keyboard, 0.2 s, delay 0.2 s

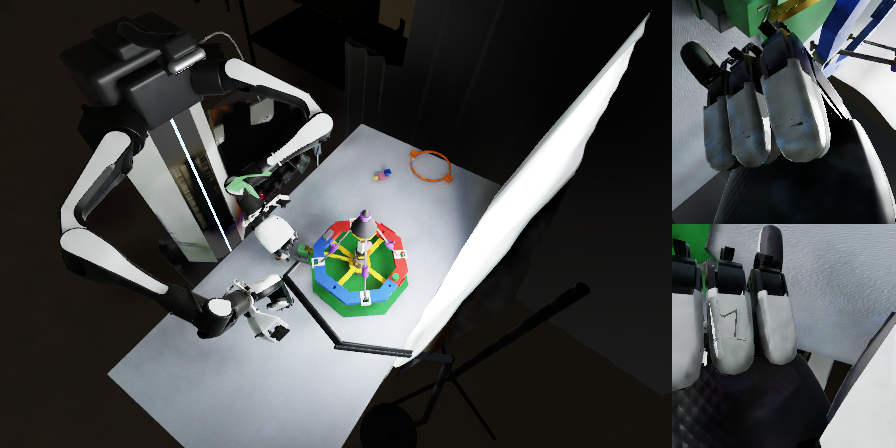R -146 942 300, 4 95 -30, -25 -28 -92, 90, tips 35 125 70, 36 9 77, 23 74 8, 39 72 -5, 53 72 -17. L -175 986 544, -20 96 -18, 72 2 -70, 45, tips 29 -107 73, 30 -36 76, 20 -74 9, 32 -73 -5, 47 -73 -20. Camera 1024, 0 84 54, 100 0 0

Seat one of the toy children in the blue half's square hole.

R> z5 L> d4 f5 w2 x4
